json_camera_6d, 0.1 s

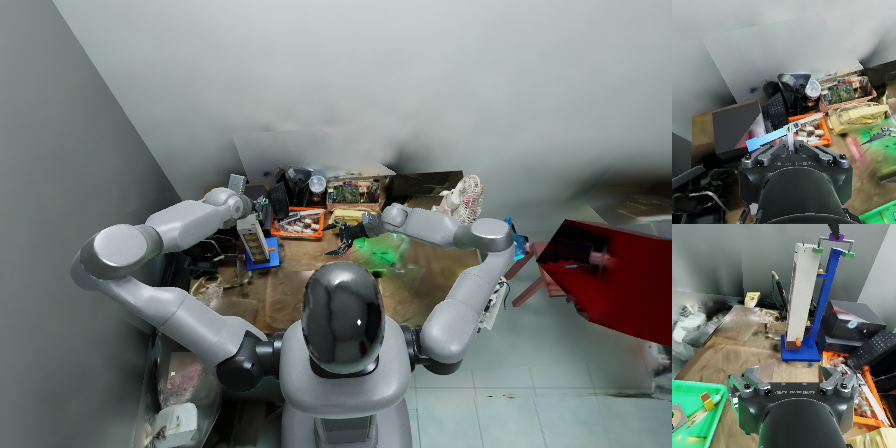R -49 68 1479, -85 28 44, -10 -91 40, 92. L -255 -65 1364, 17 -7 98, 97 21 -15, 9. Camera 1502, -2 -49 -87
{"right": {"position": [-0.049, 0.068, 1.479], "rotation": [-0.511, -0.300, -0.806, -0.096, -0.911, 0.401], "gripper": 0.092}, "left": {"position": [-0.255, -0.065, 1.364], "rotation": [0.199, -0.975, -0.100, 0.966, 0.212, -0.148], "gripper": 0.009}}

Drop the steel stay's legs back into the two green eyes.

{"right": {"position": [-0.049, 0.068, 1.479], "rotation": [-0.511, -0.301, -0.805, -0.096, -0.911, 0.401], "gripper": 0.092}, "left": {"position": [-0.255, -0.065, 1.364], "rotation": [0.199, -0.975, -0.100, 0.966, 0.212, -0.148], "gripper": 0.000}}
